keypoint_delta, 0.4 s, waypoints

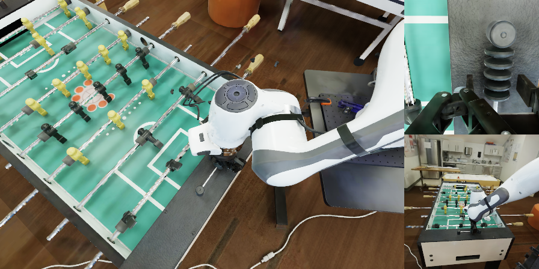R 56 625 218, 0 100 1, 81 1 -58, 57. Camera 763, 0 89 45, 100 0 0

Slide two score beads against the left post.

R501498499505500494498499499
